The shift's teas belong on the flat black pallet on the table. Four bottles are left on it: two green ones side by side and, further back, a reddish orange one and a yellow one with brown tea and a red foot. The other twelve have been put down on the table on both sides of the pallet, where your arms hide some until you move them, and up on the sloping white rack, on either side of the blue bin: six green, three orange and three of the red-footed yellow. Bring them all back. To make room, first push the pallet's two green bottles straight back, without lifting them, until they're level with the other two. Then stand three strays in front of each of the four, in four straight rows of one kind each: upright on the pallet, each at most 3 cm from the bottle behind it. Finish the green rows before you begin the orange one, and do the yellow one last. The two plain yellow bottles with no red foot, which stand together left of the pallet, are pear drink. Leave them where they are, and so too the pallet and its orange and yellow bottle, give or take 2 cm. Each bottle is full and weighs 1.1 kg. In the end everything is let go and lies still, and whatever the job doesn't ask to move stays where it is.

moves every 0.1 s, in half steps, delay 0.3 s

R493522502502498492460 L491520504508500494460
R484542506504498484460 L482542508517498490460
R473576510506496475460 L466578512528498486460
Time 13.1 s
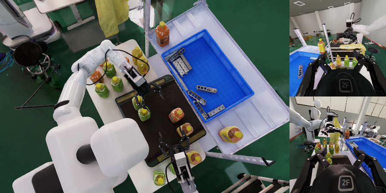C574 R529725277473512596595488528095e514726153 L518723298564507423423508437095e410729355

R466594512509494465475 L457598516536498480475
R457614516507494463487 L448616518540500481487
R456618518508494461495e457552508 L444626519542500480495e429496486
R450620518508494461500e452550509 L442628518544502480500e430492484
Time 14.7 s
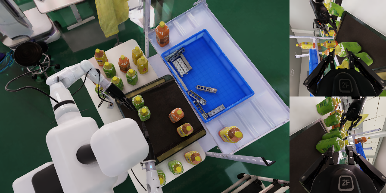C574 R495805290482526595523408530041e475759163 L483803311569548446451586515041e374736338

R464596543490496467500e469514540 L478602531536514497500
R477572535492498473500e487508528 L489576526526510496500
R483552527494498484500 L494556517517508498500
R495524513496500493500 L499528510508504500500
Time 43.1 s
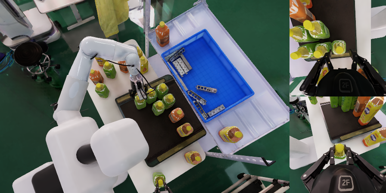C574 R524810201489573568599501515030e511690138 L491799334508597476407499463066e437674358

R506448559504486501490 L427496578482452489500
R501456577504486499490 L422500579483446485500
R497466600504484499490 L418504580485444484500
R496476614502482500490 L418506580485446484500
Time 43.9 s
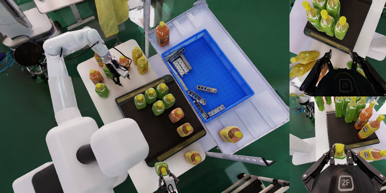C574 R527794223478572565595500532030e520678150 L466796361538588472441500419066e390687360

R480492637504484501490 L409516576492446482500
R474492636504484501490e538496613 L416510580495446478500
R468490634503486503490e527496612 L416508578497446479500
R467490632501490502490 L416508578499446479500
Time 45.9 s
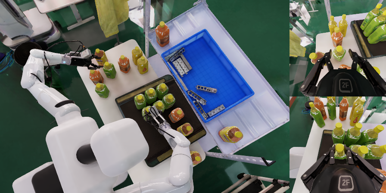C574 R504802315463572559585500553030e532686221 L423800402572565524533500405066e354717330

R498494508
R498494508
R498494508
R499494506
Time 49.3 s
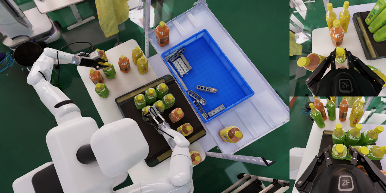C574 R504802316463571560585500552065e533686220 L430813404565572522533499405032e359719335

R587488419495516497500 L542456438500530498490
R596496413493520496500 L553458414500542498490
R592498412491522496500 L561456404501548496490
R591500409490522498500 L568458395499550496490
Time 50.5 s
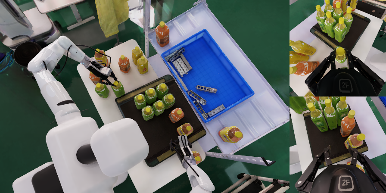C574 R553797265492583555599500515065e533669189 L454797354560573467454499411032e369704349

R589502407488526499500 L543502402499544504490
R581502415490522499500 L528514412499538506490e600482527
R570504421491520502500 L525514424497530503490e580500518
R550504442494516500500 L519518451498518501490
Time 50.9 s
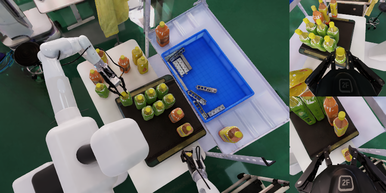C574 R572798245503588548600500495065e533669185 L467794333548571449426502432032e388689360

R535504459496510501500 L508522469498510501490
R517500484 L506522485
R507498496 L508518492
L506512493
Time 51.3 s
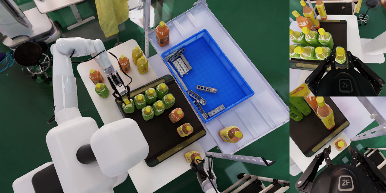C574 R584799231508590542598499483065e534673184 L471797322537572442416500446032e403687364

L504508493
L507500496
L509494498
L506494500
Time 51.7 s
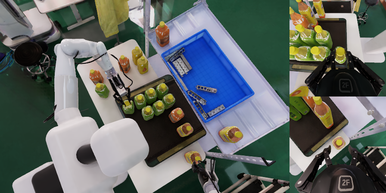C574 R586799229508591541598500481065e534675184 L471803321536573441415499448032e406689364

L507494498
L505494497
L504494499
L504494499
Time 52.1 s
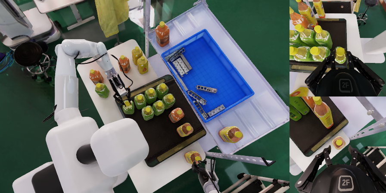C574 R586799229508591541598500481065e534675184 L471803320536572441415499448032e407690364

L504496499
L505496497
L503496497
hold
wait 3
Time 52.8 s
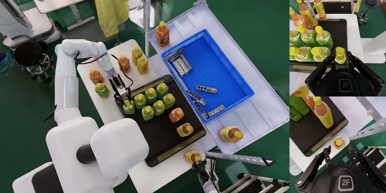C574 R586799229508591541598500481065e534675184 L472803320536572441415500448032e407690364

L500502500498500500536
L500504500500500500536
L491488512502500500530
L479474528503500503512
L462466546504492501500
L446468559506486501500
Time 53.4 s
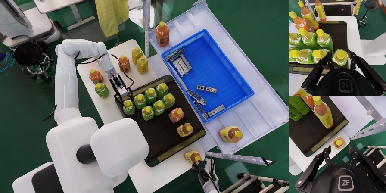C574 R586799229508591541598500481065e534675184 L473800319537570439415500448059e406690364

L421470567505474503500
L413466575506468501500
L414474577507464496500
L419480583508458494500e373626408
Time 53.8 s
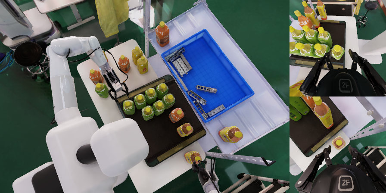C574 R586799229508591541598500481065e534675184 L463793326539572442419497442066e394689361

L398510584505452497500e402568415
L365540575502452507500e418518426
L362560564499454512500
L375562561499458512500
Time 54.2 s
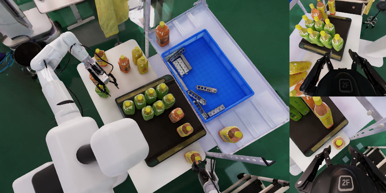C574 R586799229508591541598500481065e534675184 L450786338549573453430501429066e370705350

L390554559499462510500
L404542554500466508500e483480485
L424530541499474506500e491476496
L431528530498480510500
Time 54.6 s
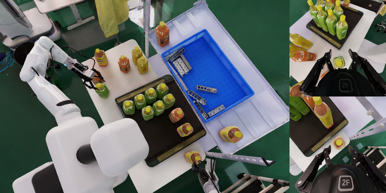C574 R586799229508591541598500481065e534675184 L427794353559575470454501411066e357708338

L459518516500490508500
L480512507
L487510503
L487510503
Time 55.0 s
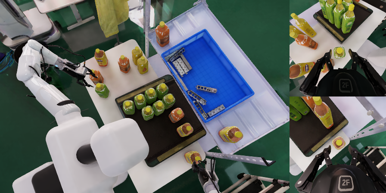C574 R586799229508591541598500481065e534675184 L414798361562576481471500404066e355706336

L486512505
L486512505
L489508501
L494504500
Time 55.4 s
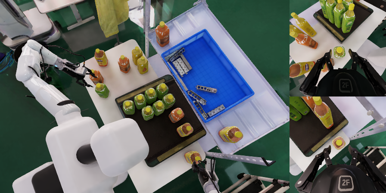C574 R586799229508591541598500481065e534675184 L413798361562576482472500404066e355705335

L496502501
hold
hold
hold
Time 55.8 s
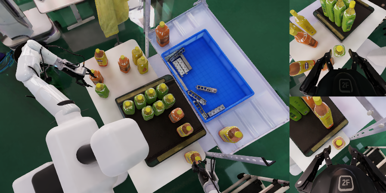C574 R586799229508591541598500481065e534675184 L411800362561577482472500404066e355705335

hold
L507518498
L513536497
L524550494499500498492
L533556494500500498492
L532544496500498498486e504514499
L528532495501500496490e503504503
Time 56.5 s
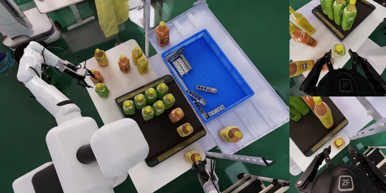C574 R586799229508591541598500481065e534675184 L412805361560578482472499404065e355707335

L509518496500500500460
L504504501500500500460
L504498501500500500460
L502498499500500500470
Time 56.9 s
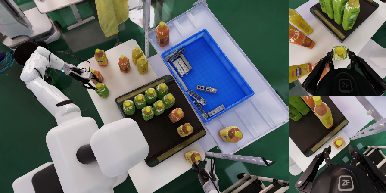C574 R586799229508591541598500481065e534675184 L417813360561577482472500404046e356711335

L502498499500500500470
L502498499498500500470
hold
hold
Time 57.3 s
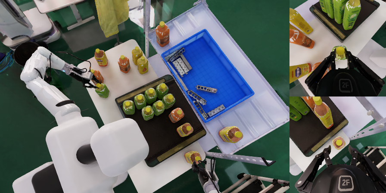C574 R586799229508591541598500481065e534675184 L417814360561578483472500404032e356711335

hold
hold
L502480499
L502462499
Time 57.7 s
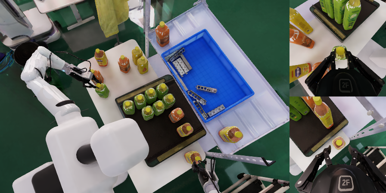C574 R586799229508591541598500481065e534675184 L417814360561578482473500404032e356710336

L506446491500512498490
L513440481500522498490
L521440464500536498490
L526442455500544498490e539448549
L531450444499552498490e550450556
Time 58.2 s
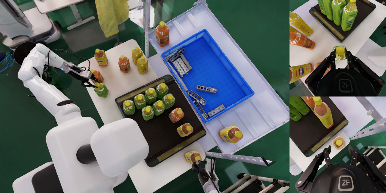C574 R586799229508591541598500481065e534675184 L417807359559578479468499405032e356706337

L531462436498556501490
L530474429498558501490
L538480431499558498490
L538488431500558498490
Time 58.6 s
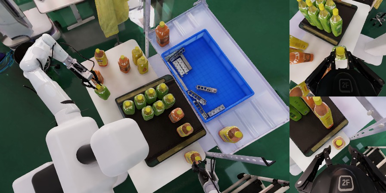C574 R586799229508591541598500481065e534675184 L421797349550578462440500420032e363698345

L536492431500558500490
L537494433499558498490
L541498434499558498490
L541502428498558500490
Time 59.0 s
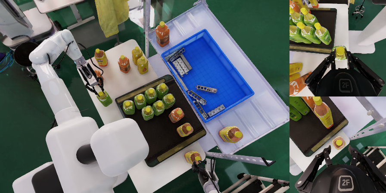C574 R586799229508591541598500481065e534675184 L427794335531578445413499450032e375695354

L544502424498558500490
L549504420498556500490e619502526
L554508417498556500490e634506517
L566510411498548500490
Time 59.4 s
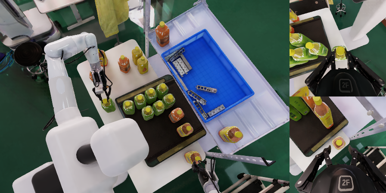C574 R586799229508591541598500481065e534675184 L434795322507578437401499488032e393692361

L576510410500538500490
L592502422499516498490
L600496439497496497490
L606492465498474500490
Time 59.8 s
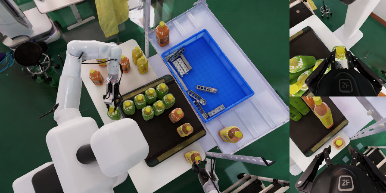C574 R586799229508591541598500481065e534675184 L445798307485578439402498521032e418693364

L614490483498458500490
L607488500499452498490
L598490510499450496490
L572492516499458496490
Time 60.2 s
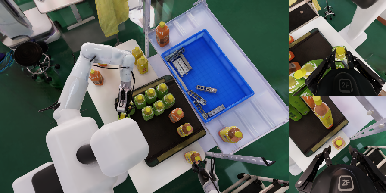C574 R586799229508591541598500481065e534675184 L462798297488578438401498517032e432694362

L554492516499464498490
L532502510498476500490
L522510503499486498490
L513516499499492498490
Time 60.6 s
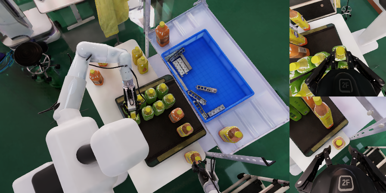C574 R586799229508591541598500481065e534675184 L482797299511578438402499481032e426694363

L505516497
L505514497
L509512498
L511504499
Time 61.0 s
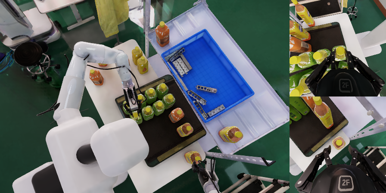C574 R586799229508591541598500481065e534675184 L484801300517578439404499472032e423695364

L511496499
L511494499
L509494498
L509494498
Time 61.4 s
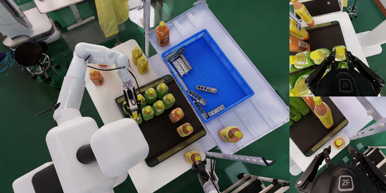C574 R586799229508591541598500481065e534675184 L484803300517578439404499472032e424696364

L509494498
L509494498
L507496498
L504498499
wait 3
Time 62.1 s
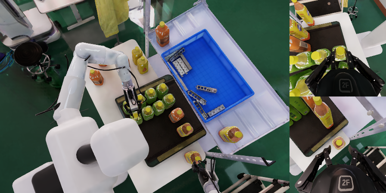C574 R586799229508591541598500481065e534675184 L485803300517577439404499472032e424696364

hold
L502500500500500500536
L500504500500500500536
L495484513502500500530
L485468527503500503512
L471466550500494500500
L458478570498488500500
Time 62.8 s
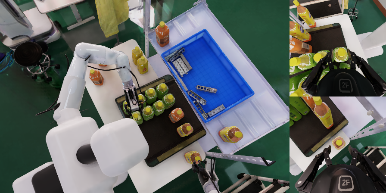C574 R586799229508591541598500481065e534675184 L486801299518576438404500471059e423696364

L431494594498476501500
L417498607498468501500
L401506613499462504500
L395510612499460504500
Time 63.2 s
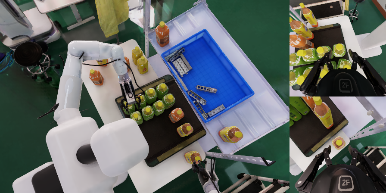C574 R586799229508591541598500481065e534675184 L481793308522575438406501467066e414693364

L393512607499458504500
L389516604501456504500
L384518599500454506500
L380518598500452506500
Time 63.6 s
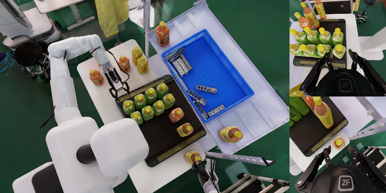C574 R586799229508591541598500481065e534675184 L467792327536574443414501448066e394694362

L378518593500450506500
L374518590498446508500
L372518583498444508500e453480465
L372520581500442508500e455482464
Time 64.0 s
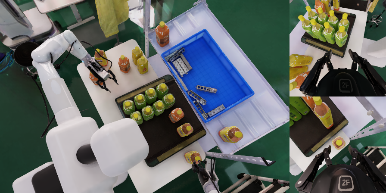C574 R586799229508591541598500481065e534675184 L446793350553574459437502422066e374694353

L357528575497440514500
L362524574498440510500
L385514570499446504500
L399512565499452504500
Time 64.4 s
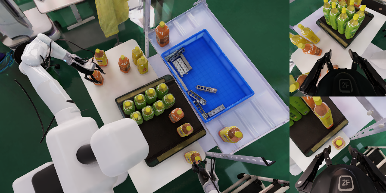C574 R586799229508591541598500481065e534675184 L425795368564575482473501404066e364692346

L425510551499466504500
L444510533500478502500
L470508513500490502500
L487506501
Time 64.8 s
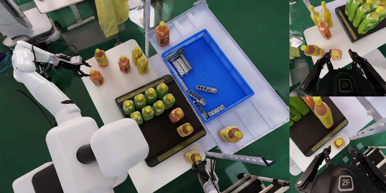C574 R586799229508591541598500481065e534675184 L404797384564577505508500400066e357696340

L492508492
L488510491
L485510492
L486510490
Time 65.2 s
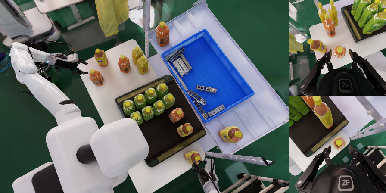C574 R586799229508591541598500481065e534675184 L400796388564576511515501401066e357700339

L492506492
L493504496
L496502499
hold
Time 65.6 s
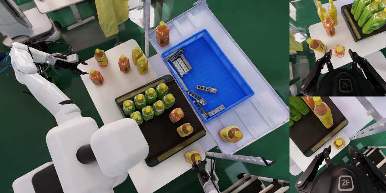C574 R586799229508591541598500481065e534675184 L399797387563577510515500401066e357700339

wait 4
L508516502500492500500
L515534506500484500500
L514550501498486501492
L516562502498492501492
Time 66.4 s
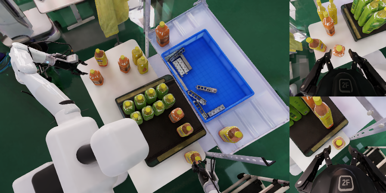C574 R586799229508591541598500481065e534675184 L398798387563577510515500401066e357700339

L525548508500496500486
L528532511502498499490
L515516506502500499460
L506506501500500498460
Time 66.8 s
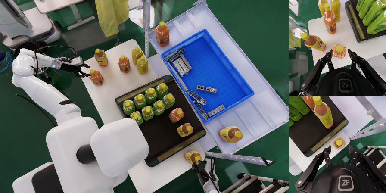C574 R586799229508591541598500481065e534675184 L402808388561578514524499403058e353699335

L501500502500500500460
L502500500500500500471
L500500500500500500470
L500500500500500500470
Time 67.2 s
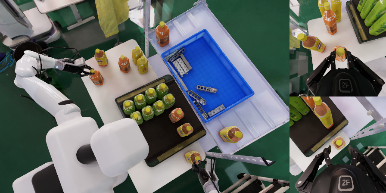C574 R586799229508591541598500481065e534675184 L405811388562577515524499403031e354702335

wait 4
L500482500
L500462500
L508452492500508498490
L519450482501514496490
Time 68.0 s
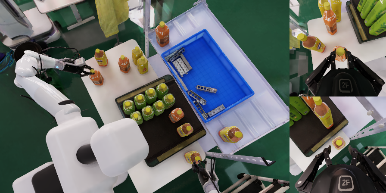C574 R586799229508591541598500481065e534675184 L405811388561578515524499403031e354701335

L531456458500528498490
L539460444500536498490
L548466425499546498490
L550468416499552498490
